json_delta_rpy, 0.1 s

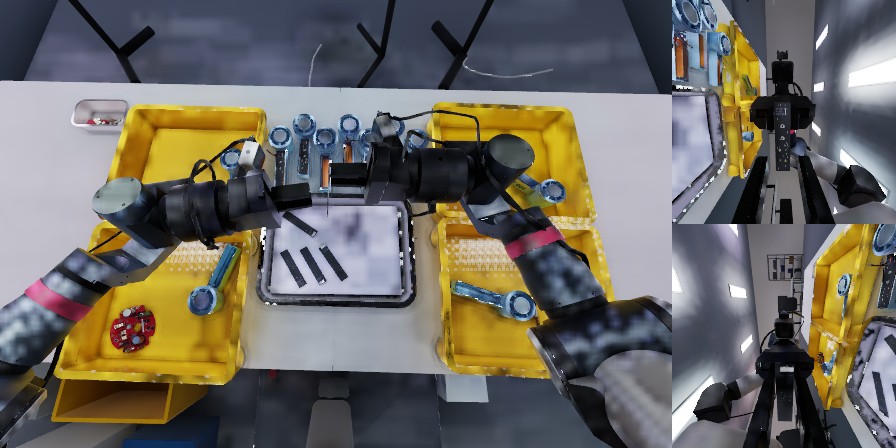R 334 -2 233, -2 100 0, 0 0 -100, 19. L 297 41 234, 19 -98 -1, 0 -1 100, 28. Camera 137 -11 622, 28 1 -96, 3 -100 0

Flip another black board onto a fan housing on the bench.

{"right": {"grip": 0.00}, "left": {"position": {"x": -1.0, "y": -1.2, "z": 0.1}, "grip": 0.60}}
